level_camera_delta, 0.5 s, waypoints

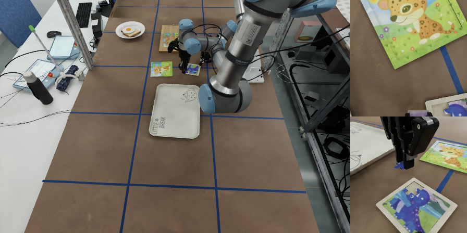R 159 966 1134, -65 64 -40, -53 0 85, 0. L 47 935 1040, -1 100 0, 41 0 91, 27. Camera 984, -1 81 59, 100 1 0

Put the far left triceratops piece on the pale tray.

R500500500500500500501 L411496288500482500486
